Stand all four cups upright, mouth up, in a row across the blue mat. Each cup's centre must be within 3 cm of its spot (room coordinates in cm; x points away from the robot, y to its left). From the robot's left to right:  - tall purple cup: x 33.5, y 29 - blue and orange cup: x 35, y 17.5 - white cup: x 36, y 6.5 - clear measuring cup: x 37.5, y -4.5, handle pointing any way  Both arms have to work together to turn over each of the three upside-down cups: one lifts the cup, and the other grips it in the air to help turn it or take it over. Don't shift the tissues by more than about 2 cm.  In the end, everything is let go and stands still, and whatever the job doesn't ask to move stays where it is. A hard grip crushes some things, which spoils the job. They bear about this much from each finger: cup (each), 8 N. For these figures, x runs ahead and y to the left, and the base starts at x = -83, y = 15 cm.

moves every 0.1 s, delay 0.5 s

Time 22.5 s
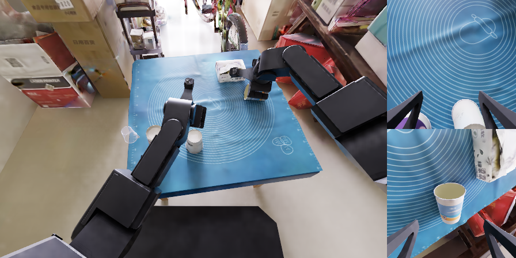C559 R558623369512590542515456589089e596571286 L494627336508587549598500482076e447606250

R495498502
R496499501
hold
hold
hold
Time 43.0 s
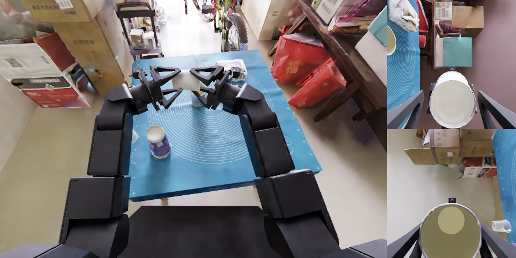C559 R496591345413500550500600500065e564606248 L489591344587501550500400500073e439606244

R521501499501500493500 L470504499504502506495
R529500499503499487500 L467508499506504511495
R532498499503499482500e539490508 L471512499507506514495
R533496502505499480500e541486512 L475513499507507516495
R531495501506497479500 L479513497507508515500
R528499502504497480500 L480514496507508515500
R528502504504498479500 L479515496507508516500e466482506
R527504508504498479500 L479514495508508516500e464479506
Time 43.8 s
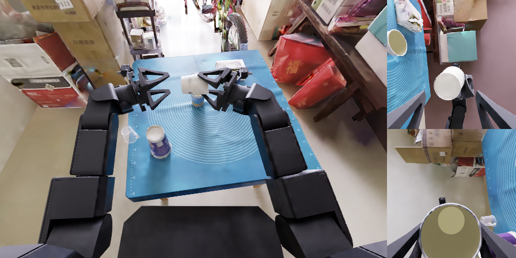C559 R505594344413511549512599498065e571605249 L479593341590507544511401492067e430604243

R526506509504497480500 L477515495508509517500
R523510513503498479500 L479516495507508516500
R522515515502498479500 L482516495507508515500
R517519518502498480500 L481516494507508515500e473478504
R517522520502499479500 L479516495507507516500e470476505
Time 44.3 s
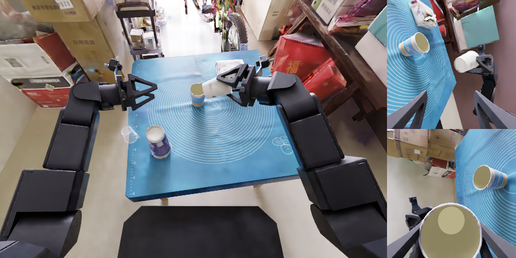C559 R522598346422542547549587505065e590597256 L468599337591528531537412470064e414597245

R511523520501498479500 L476517494507508518500
R508523521501498479500 L481515494508508516500
R504523522501498479500e489489525 L484516495508508515500
R500525521501498480500e484491524 L484516494508509514500e485485502
R490525520501498482500 L480517495508508515500e485483502
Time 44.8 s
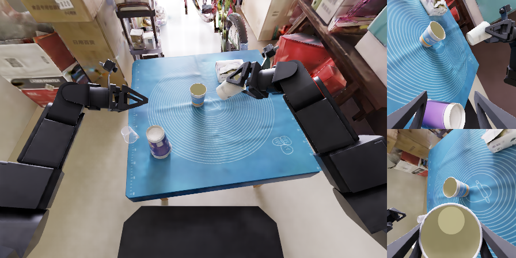C559 R532605353440565547577563510065e598588265 L459607333584549523554432450064e402589246

R488525519501497480500 L478518495508507517500
R488523519501498481500 L484517495508507515500
R489523519501498481500 L487517494507508514500
R491515511500499488500 L493509496504505508500
R493514507500500492500 L492510496504505509500
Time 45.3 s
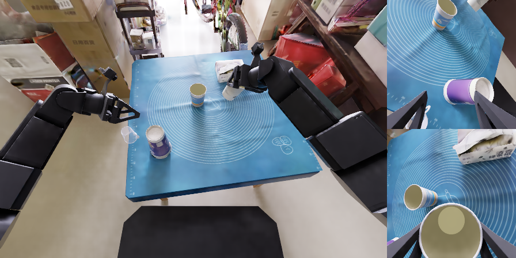C559 R535617364466581548594531514065e594582277 L450615329570568520559458431064e394582246

R496515507501499492500 L490514496507507512500
R498513506500500494500 L493510496504505508500
R496507503 L495510495503504506500
R497504503 L497511495503504506500
R497505502 L498511494502503505500
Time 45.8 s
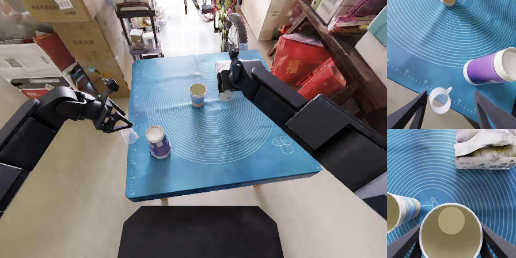C559 R530627371486586549598506518065e584578287 L443622327555581522558482421064e390578246

R496505501 L498509496503503505500
R495503500 L500506496502503503500
R495503499 L502505497501503502500
R496503499 L502506498
R495504499 L502507498501501501500
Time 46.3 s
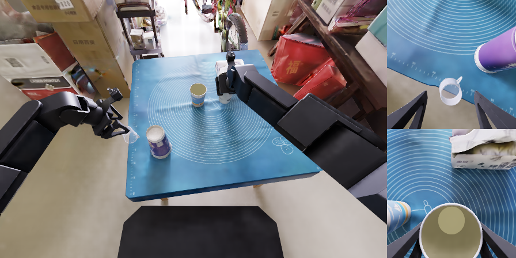C559 R532632372491587549599501516065e581578288 L440627327547585524554494416064e390578245

R494503499 L501507499
R494502498 L502505497
R495501498 L502503498
R495501499 L502503498
R495500499 L502503498
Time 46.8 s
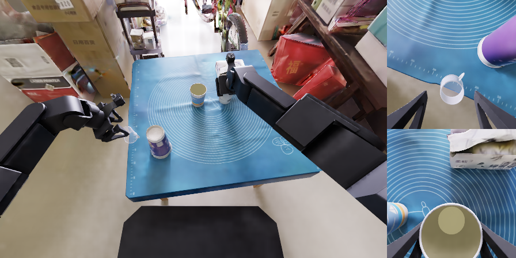C559 R532633373491587549599501516065e580578288 L438631326542587525551500414064e390578245

R495501498 L502503498
R496500499 L503502498
R497499500 L503501499
L502501499
hold
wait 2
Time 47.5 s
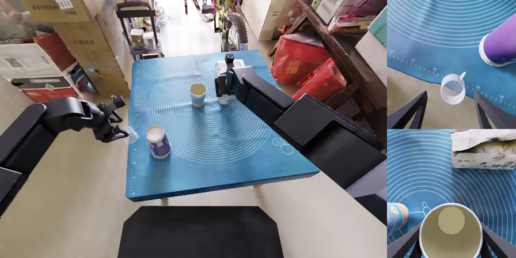C559 R531634373491587549599501517065e580578288 L438631326543587525550500414064e390578245

hold
L500501501
L500502501
L501507501
L501511501
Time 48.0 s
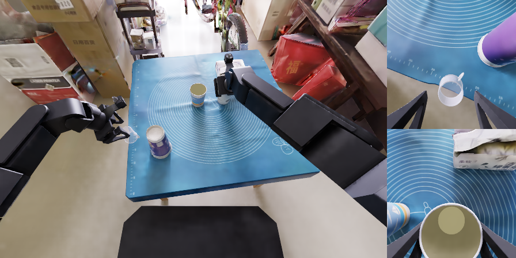C559 R530634373491586549599500517065e579578288 L439632325543587525550500414064e390579245

L502514500499500500495
L502514500499500500495
L501510500499499500495
L500507500499499500495
R500499500500499500522 L499503500500500500495
R500500500500500500522 L499502500499500500495
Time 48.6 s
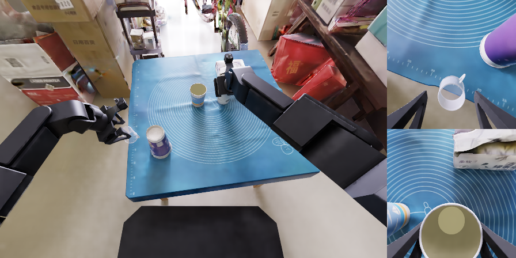C559 R530634373491586549599500517065e579578288 L439635326543587526550501413063e391579245

R501500500500500500513 L499501500499500500495
L500501501500500500495
L500500501500500500495
L500499501500500500495
L500499501500500500495
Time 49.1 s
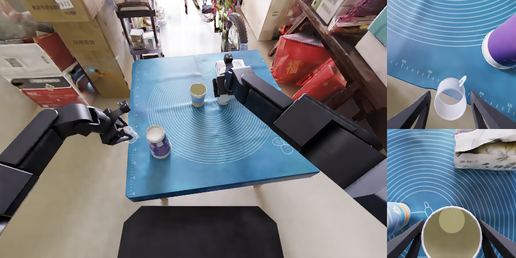C559 R530634373491586549598500517084e579578288 L440638326543587525550501413053e392581245

L500499501500500500495
L500500500500500500495
L500499500500500500495
L500499500500500500495
L500499500500500500495
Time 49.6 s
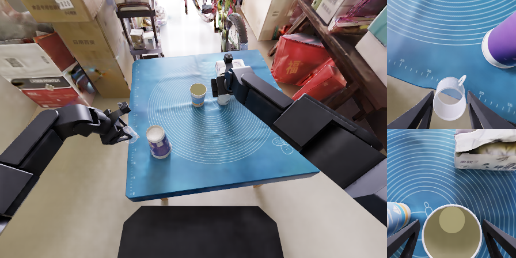C559 R530634373491586549598500517085e579578288 L440639326543587525550500413044e392581245

R501495500 L500495500500500500509
R500490500 L501490501
R500479500501500502500 L504478503498497496500
R500469501501500504500 L506469505496495493500
R500468500501501510495 L510463509496493490500
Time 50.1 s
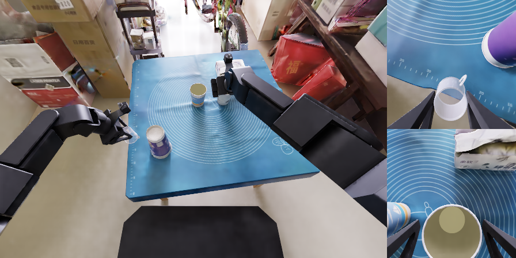C559 R530634373491586549598500517085e580578288 L440639326543587525550500413041e392581245

R499469501501502516495 L512460513495491487500
R500474499501502519495 L513461513495491488500
R501481495499502520495 L515463512494491487500
R502487491498503520495 L521463512494491486500
R502484492499503520495 L521465513494491486500
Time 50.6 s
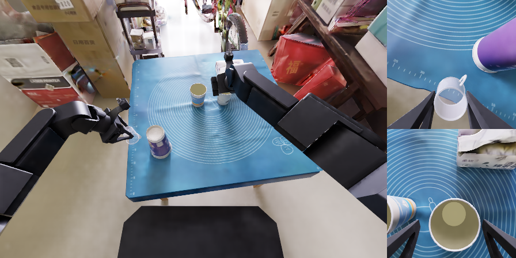C559 R529627371486587547598506518084e582578287 L444632325551584518556484419042e393581246

R501482492499502521495 L523464513495492486500
R502482492499502521495 L523465513495491486500e503499508
R504483492499503520500 L525466513495491485500e503498509
R504484491499503520500 L524470511494493488500
R502484491499503520500e498517478 L526472510493492487500
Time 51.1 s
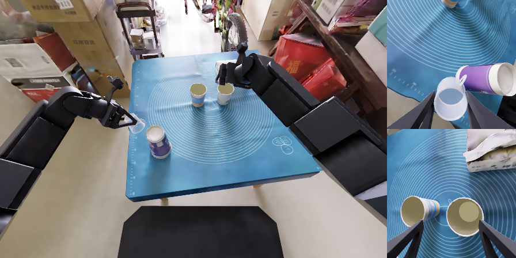C559 R528618369459578547591539514074e588582281 L451619329566573516563456436042e394581248

R502485491498503520500e495517478 L532471511494492485500
R497484490498503522500 L531471512495492485500e514507509
R493484489499502521500 L527471514495490486500e514506509
R494484489499502521500 L527475513494491487500
R494485489499502521500 L533476511494492485500
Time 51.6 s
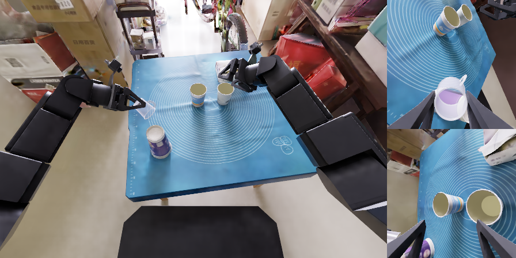C559 R527611365437563546574567510069e590587273 L460609335578560519561435456042e398583251

R492486489499502521500 L535478513494492484500
R491487489499502521500 L530477514494491485500
R490488491498503521500 L527482515494490485500
R490488492498503521500 L529483514494490485500
R487489494499502518500 L528491513493490485500
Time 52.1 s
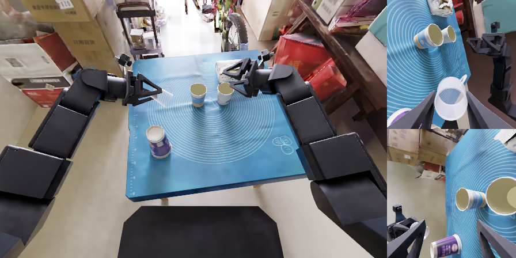C559 R526604360419535547542590504069e587595263 L477601341587542526547414482042e408590255

R486494496499502513500 L524495511493492486500
R490496498499501509500 L514499508494494491500
R494499498499501505500 L507506507495494493500
R498501500 L505506507495494493500
R498500499 L507508505494495493500
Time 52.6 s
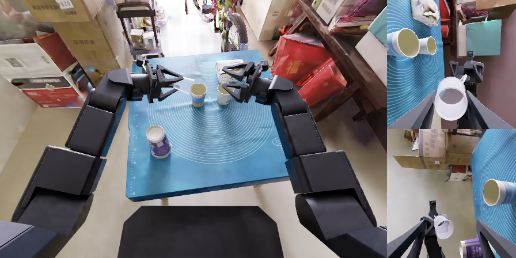C559 R521599356413510549512599501069e580601256 L491596348590525536527404500042e422596257

R497499499 L507505504496496494500
R497499499499500502500 L503504504497496495500
R497499499 L499504503497496497500
L499504502497497497500
L500503503498497496500
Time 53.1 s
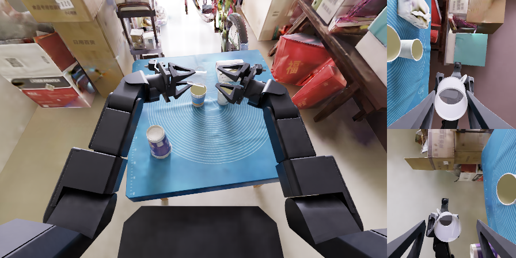C559 R517598355413501550502600501069e575603255 L500596352589515543512401510042e433600258

L502504503497496495500
L501505502497497496500
L498503500
L495502501
L494500501
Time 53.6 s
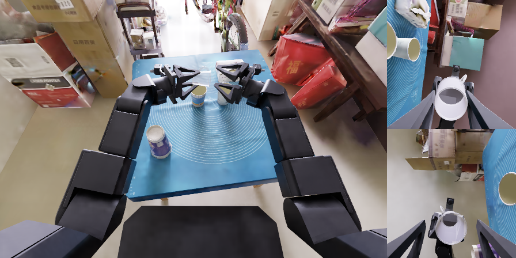C559 R516597355413501550501600501069e574603255 L503597353588511546505401514042e438602257

L495500501
L495500501
L495500501
L496500500
L497500500
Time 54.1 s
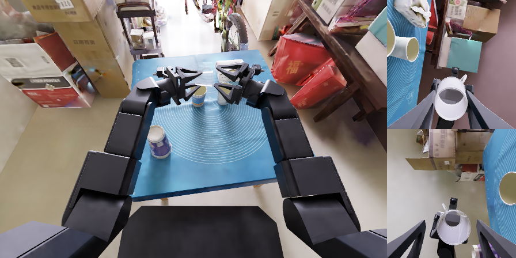C559 R516597355413500550501600501069e574603254 L505599354587510548501401517042e440602257

hold
hold
hold
hold
R499501500
R497502499
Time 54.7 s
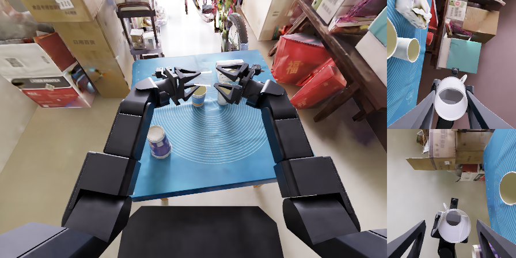C559 R516597355413500550500600501069e573603254 L504599354587509549500402517042e440603256

R491503499
R487504498
R484504498500500499495
R482505498500500499495
R485504498500499499495
R489504499500499498495
R495505500500499497495
R497504500500499498495
R497503500500499498495
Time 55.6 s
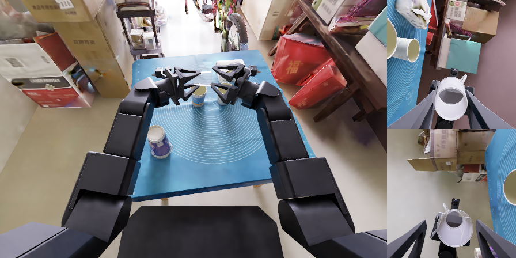C559 R512597355414498551498600501066e571604254 L504599354587509549500402517042e440603256

R498502500500499498495
R498502500500500498495
R498501500500500498495
R498500500500499499495
R499499500500499499495
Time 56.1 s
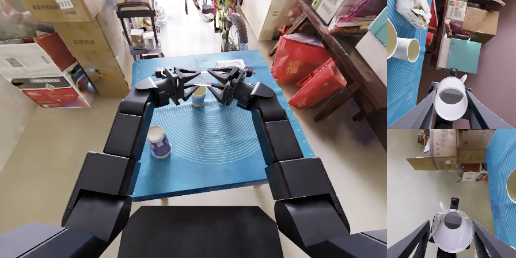C559 R509598354414498551498600501055e569604254 L504599354587509549500402517042e440603256

R499500500500500499495
R499500499500500500495
R499499500500500500509 L501500500500500500520
L501500500500500500520
L501500500500500501513
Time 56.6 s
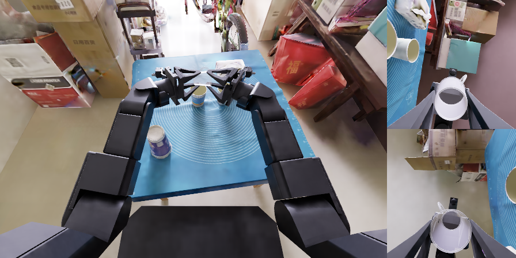C559 R509598354414499551499600501049e569604254 L504599354587509549500402517042e440603256

R502499501
R502499501
R502499501
hold
R503499500 L496500500500500500521
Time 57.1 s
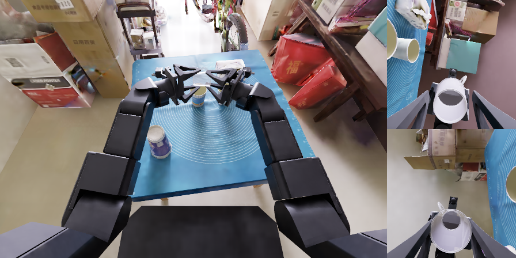C559 R508599354414499550500600501049e569604254 L504599354587509549500402517060e440603256

R505499500 L492500500500500500521
R513500500500500496500 L485500497501501504513
R521500500500500493500 L477501496501501507500
R532500499501501487500 L473501492503502513500
R535499498502500483500 L477500487504503516500
R536497497503499481500 L482498482505504518500
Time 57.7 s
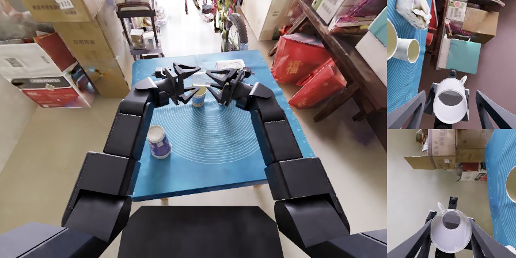C559 R508599354413499550500600501049e571604254 L503599354587509549500402518079e439602256

R534499498502499480500 L486499479505505519500
R532497500502499480500 L488498478505505519500
R532495503503499480500 L488498478505505520500
R532497505503499480500 L490498476504506520500
R532501506502499479500 L491498476504506519500
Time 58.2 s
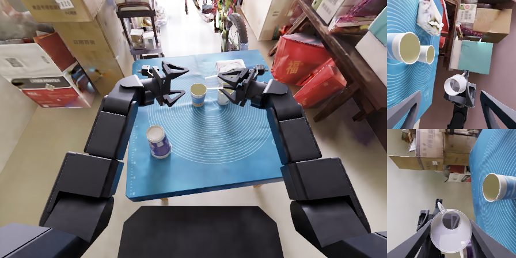C559 R521602353415517551519598499049e579602254 L492601352584525548519403516081e430600255

R530503507501499480500 L491497476505506519500
R529504509501499480500 L492497476505506519500
R528508512501499480500 L493497476505506519500
R527511514500499480500 L494498476505506519500
R526517516499500480500 L494496477505507519500
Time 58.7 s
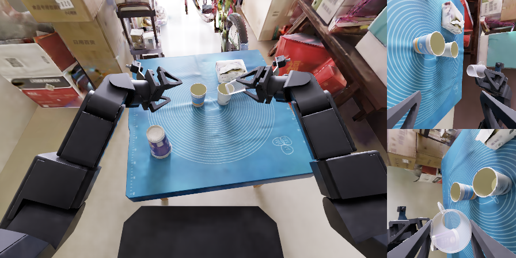C559 R539606354429549551557582499049e595594257 L483603342572553545556418508081e415594254

R523520518499500480500 L494497477505507519500
R518523520499501480500 L494499477505506518500e487486506
R516524521499501480500 L495501476504507518500e490487507
R509525521499500480500 L496503476503506518500
R503526522498500480500 L494504478503506519500
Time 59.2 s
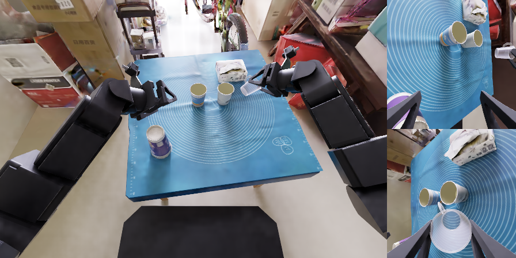C559 R552611359450570551582557502049e603586263 L477606331552573544582443499081e405587255

R494527520498500482500e474496527 L496506480503507518500
R493524518499500485500e473498523 L496508482503506516500
R495519510498500491500 L498506486501504511500
R500516507498500492500 L499507489500503508500
R501512508500501493500 L498506494502503507500
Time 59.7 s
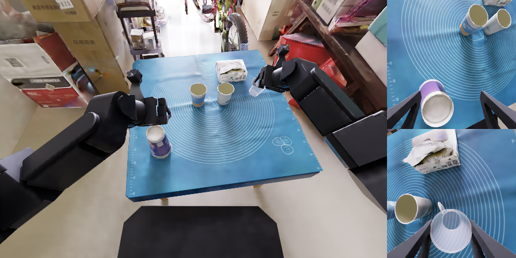C559 R560621369477583552597526501049e602580272 L472608322529584546596472492081e399581258

R499511507499501495500 L498509493500503506500
R495508504499500497500 L496506496500501505500
R498506503 L497504499
R500505503 L498503500
R500506502 L497504500e498493506
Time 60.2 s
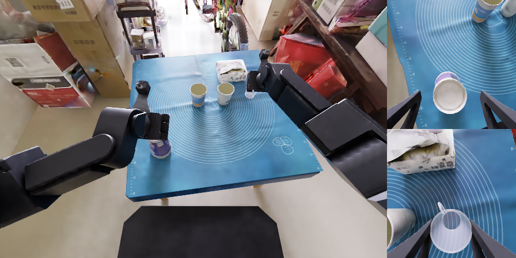C559 R559632375497586551600503500049e593579281 L470612316512587549599495484081e398577263

R499507502 L497506500500500502500e498493506
R498504501 L495503501500501503500
R498503501 L496502501
R498503501 L496502501
R498503501 L496502501
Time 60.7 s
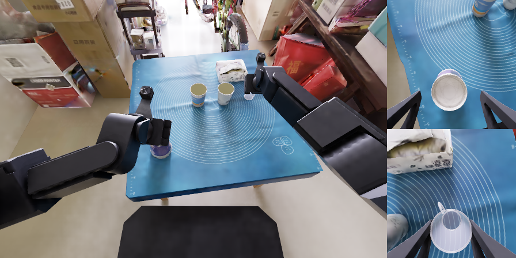C559 R559636376500586551600500499049e590579283 L470614314511587549599497483081e399577264

R497502500 L496502501
R497502500 L496502501
R497502500 L497501501
R497502500
R497502500
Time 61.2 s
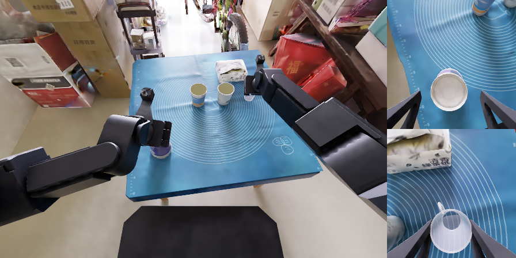C559 R559637376500586551600500499049e589579283 L470614314510587549598499482081e398576265

R498502499
R498502499
R499502498
R499501499
hold
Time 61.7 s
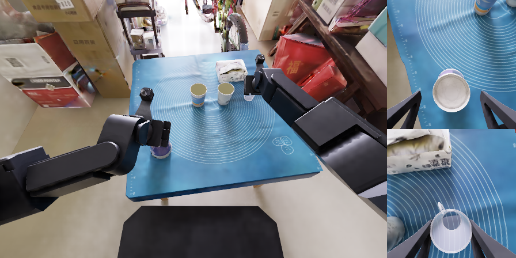C559 R559637377500586551600500499049e589579283 L469615314509587549598500483081e398576265

L500502500
L500504501
L500510501
L501515500
L501519499499499500495
L502521498499499500495
L503515499499499499495
L504510498499499499495
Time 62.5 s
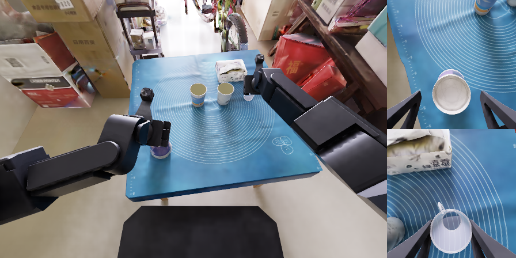C559 R558637377500586551600500500049e588579284 L469616315509586550598500482081e398576265

R500500500500500500521 L503503499500499499495
R500499500500500500521 L505501499500500499495
R501498500500500500513 L505500499500500498495
R502497501 L504500499500500498495
R502497501 L504500499499500499495
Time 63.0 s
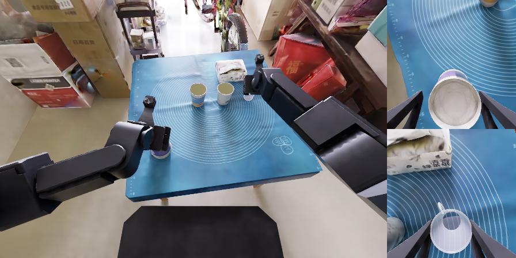C559 R558637377500586551600500500049e588579284 L468624315507587549598502482074e399578263

R502498500 L503501498499499499495
R502498500 L504500500500500499495
R501498501 L502500499500500499495
L500499500500500500495
L500499500500500500495
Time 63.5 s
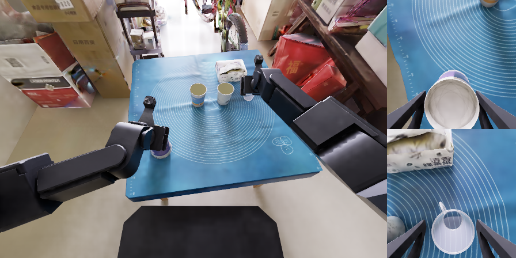C559 R558638377500586550600500500069e588579284 L468624315507587549598502482065e399578262

L501499500500500500509
R501495500500500500532 L501495500
R501491500500500500532 L501491500
R499482499501500503519 L503484502500500495500
R499476498501500505500 L505478505500500491500
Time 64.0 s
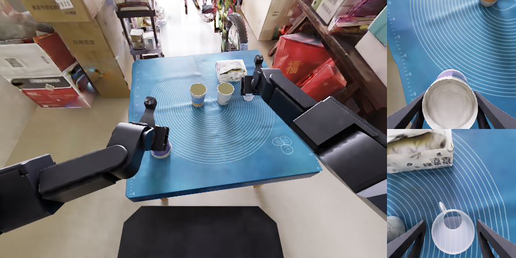C559 R558638377500586550600500500069e588579284 L469624315508587549598501483061e399579262

R496473496502500511500 L509474509501499485500
R494476492501500516500 L509476511501499481500
R493482486500500518500 L507482511500498480500
R492484484500500520500 L507484511500497480500
R490485483500500521500 L508486513500497481500
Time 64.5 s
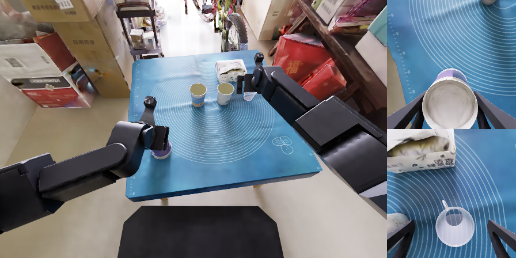C559 R557632376497587550600503501099e591579282 L470622315512588546599495484061e399579261

R492485484501501520500 L510489514499497481500
R491486483501501520500 L511493516498497480500
R491487482500500520500 L509496516498496481500e514518484
R491488482500500520500 L507497516498496481500e516518485
R492488483500501519500 L510498515497496480500
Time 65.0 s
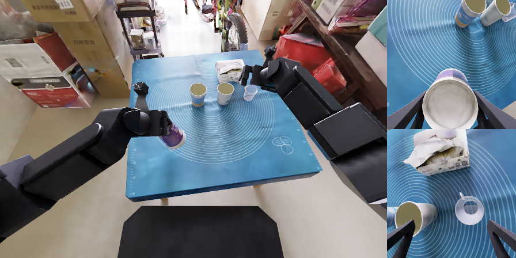C559 R552623371469581550594535501099e596582275 L476613321542578546591461485061e398583254

R491489482500501520500 L507499516497496482500
R488489482500500520500e489519475 L509499516497497481500
R486491482500500520500e485520476 L509500516497497481500
R480490482500501523500 L509502516497496481500
R482492482500501521500 L509502516497496481500
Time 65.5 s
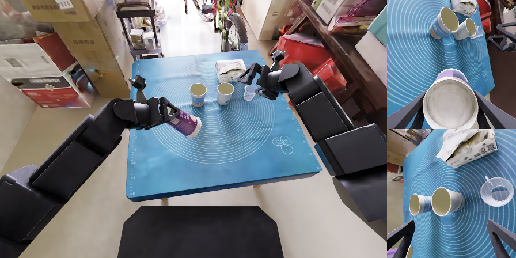C559 R547617363445567550577563501099e598588266 L483610327564562546573433489061e403589247

R484492482500500521500 L509503515496497481500
R482492484500500521500 L510502516496497481500
R482493485499501520500 L509502516496497481500
R481494485499500520500 L509501515497498482500
R483494487500500518500 L508501514498498485500
